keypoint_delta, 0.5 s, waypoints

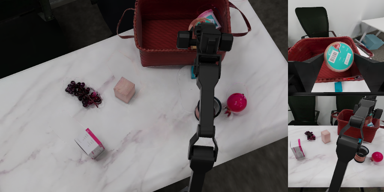R 211 1194 621, 6 50 87, 100 0 -6, 70. Camera 1453, 0 95 30, 100 0 0

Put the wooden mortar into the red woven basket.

R512553515535535473452535480
